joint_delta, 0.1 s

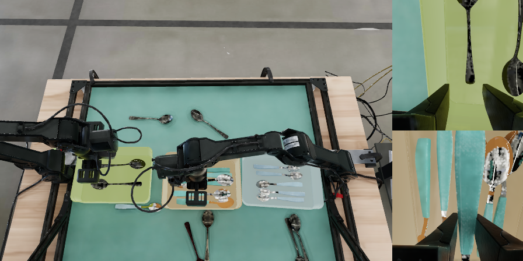R joints 4 136 127 -81 0 6, -40 -2 89, 0 0 -100, 100 -2 0, 15. L joints 6 61 42 -70 -7 6, 36 319 101, 12 -2 -99, -99 0 -12, 30. Camera -290 -16 1016, 42 2 -91, 0 -100 -2

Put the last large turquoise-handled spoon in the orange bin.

R500543455587500499485 L500500500500500500501
